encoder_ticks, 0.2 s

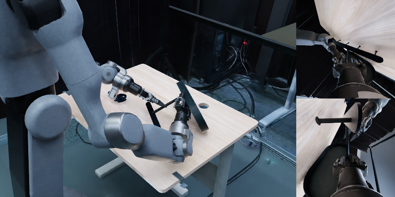R joints -54 68 -1 44 -92 3 61, 565 -166 136, 78 58 21, -40 22 89, 41. L joints 48 -68 22 -64 121 -10 -30, 492 -113 88, 34 -89 -29, 64 45 -63, 37. Camera -279 -893 816, 56 64 -53, 75 -66 0
1429,2821,2037,2547,996,2078,2747,41,2589,1274,2293,1325,3427,1936,1706,37

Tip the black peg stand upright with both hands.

1437,2826,2035,2544,995,2078,2739,40,2585,1264,2296,1336,3430,1940,1706,36
